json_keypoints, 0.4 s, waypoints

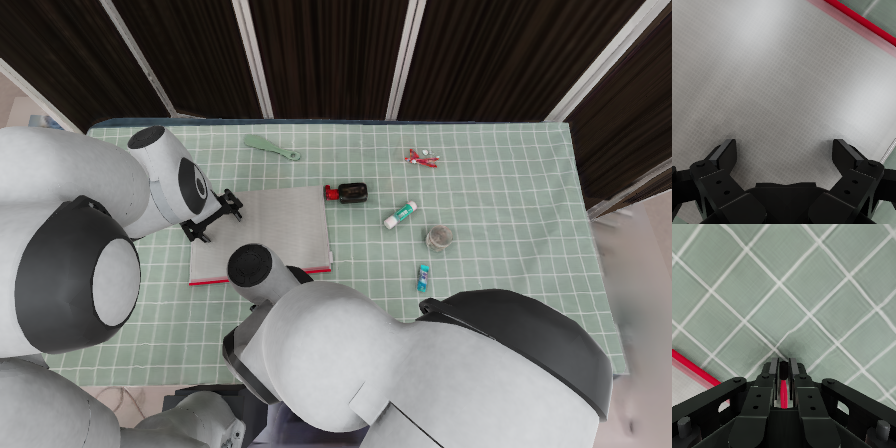R 274 98 24, 0 0 -100, -71 71 -1, 9. L 447 255 11, -19 -16 -97, -64 77 -1, 85. Camera 147 -24 880, 34 -1 -94, 1 -100 1
{"right": {"points": [273.3, 98.4, 144.3, 283.9, 87.5, 24.4, 263.3, 108.0, 24.2]}, "left": {"points": [469.3, 274.6, 127.6, 413.3, 295.4, 11.0, 480.1, 214.4, 11.7]}}

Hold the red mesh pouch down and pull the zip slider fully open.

{"right": {"points": [273.3, 44.7, 145.9, 280.3, 37.2, 26.0, 266.2, 51.4, 25.9]}, "left": {"points": [468.8, 276.0, 123.6, 412.7, 297.6, 7.2, 479.5, 216.6, 7.3]}}
